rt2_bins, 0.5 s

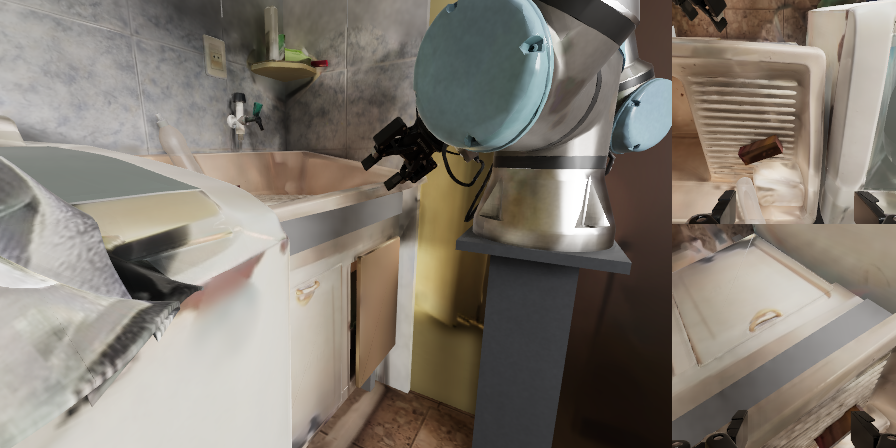R 275 109 622, 75 21 -63, 20 84 51, 77. L 374 270 964, 45 0 -89, -1 100 0, 88. Camera -3 688 660, 53 -82 -20, -84 -54 0

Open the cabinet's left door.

0 120 128 109 132 144 134 33 128 128 128 128 128 128 0
